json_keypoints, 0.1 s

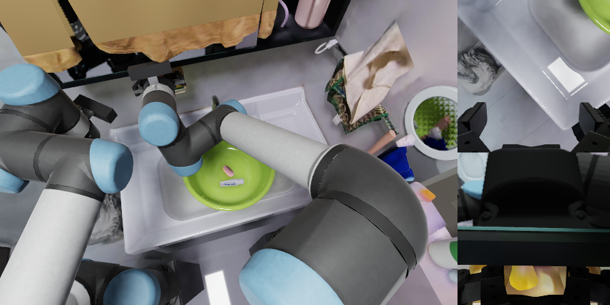R 528 51 484, 90 -2 -44, -1 -100 3, 44. L 331 238 429, 0 2 -100, -65 -76 -1, 85. Camera -4 -8 1011, 42 -11 -90, -26 -97 0
{"right": {"points": [420.5, 53.9, 536.7, 528.8, 83.0, 483.4, 528.1, 19.1, 485.4]}, "left": {"points": [331.2, 235.6, 548.9, 297.0, 197.9, 428.2, 365.2, 277.7, 429.6]}}

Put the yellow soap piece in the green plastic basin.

{"right": {"points": [410.1, 57.3, 536.0, 519.7, 95.6, 491.7, 523.7, 31.9, 492.7]}}
